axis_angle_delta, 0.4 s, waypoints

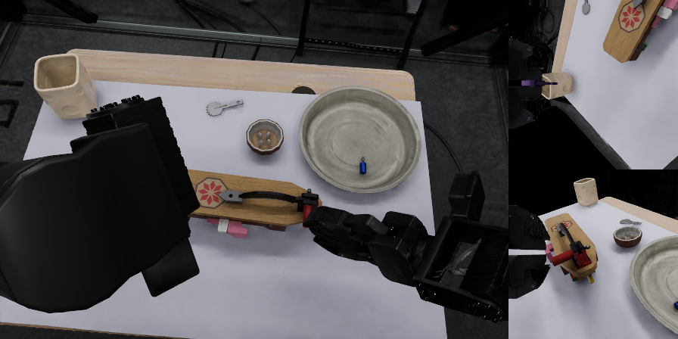R 335 -60 160, 34 70 -63, -41 -49 -77, 6. L 383 223 297, 45 46 -77, -54 82 18, 7. Camera 155 21 759, 41 3 -91, 7 -100 0

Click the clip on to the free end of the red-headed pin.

right position: 0.4 0.4 0.5; rotation: 0.36 0.56 -0.75 10.8; gripper: 4.0
left position: 0.3 -1.6 0.0; rotation: 0.21 -0.16 -0.97 11.1; gripper: 0.0
